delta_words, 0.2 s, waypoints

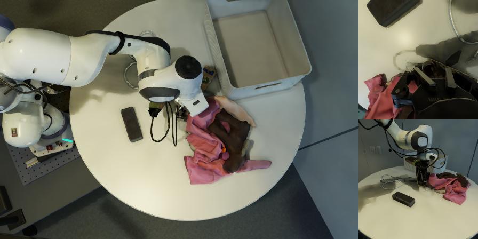R 16 1024 317, -3 100 -1, 19 1 98, 67. Camera 1056, 0 97 26, 100 0 0

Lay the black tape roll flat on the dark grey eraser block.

R down 4 away 1 tipright 2 close 1
